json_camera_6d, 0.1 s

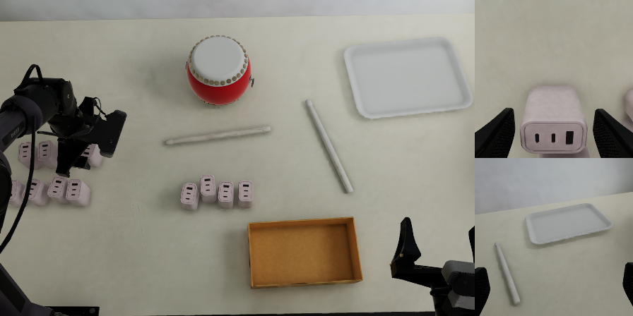R 310 112 653, 9 -79 60, 99 13 1, 100. L -306 -15 888, 0 38 92, -21 90 -37, 61. Camera 858, -1 -38 -93
{"right": {"position": [0.310, 0.112, 0.653], "rotation": [0.084, -0.598, -0.797, 0.992, 0.125, 0.010], "gripper": 0.100}, "left": {"position": [-0.306, -0.015, 0.888], "rotation": [0.979, 0.189, -0.080, -0.205, 0.904, -0.374], "gripper": 0.061}}

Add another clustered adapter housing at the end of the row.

{"right": {"position": [0.310, 0.112, 0.653], "rotation": [0.084, -0.598, -0.797, 0.992, 0.125, 0.010], "gripper": 0.100}, "left": {"position": [-0.307, -0.015, 0.892], "rotation": [0.981, 0.181, -0.076, -0.196, 0.908, -0.369], "gripper": 0.033}}
